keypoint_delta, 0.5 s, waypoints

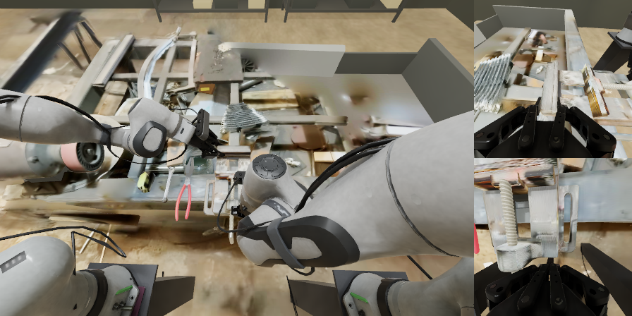R 30 681 162, -8 99 -6, 100 8 -2, 1. L -71 654 429, 70 72 -1, 3 -4 -100, 37. Camera 715, -1 86 52, 100 1 0

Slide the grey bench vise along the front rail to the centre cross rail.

R500502506503500501494499501 L500500503499501536501499463
